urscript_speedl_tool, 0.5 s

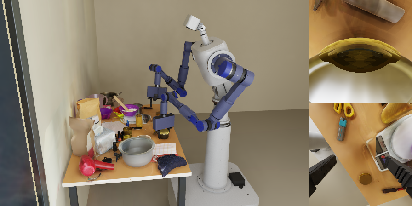R 16 768 2039, -4 99 -12, -93 1 37, 81. L 63 889 1773, 0 100 0, 88 0 48, 64. Camera 902, 0 34 94, 100 0 0

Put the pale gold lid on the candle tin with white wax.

speedl(in_tool([0.000, 0.000, 0.000, 0.00, 0.00, 0.00]), a=5) # right
rq_move(1) # right
speedl(in_tool([-0.004, 0.000, -0.061, 0.00, 0.00, 0.00]), a=5) # left
rq_move(75) # left
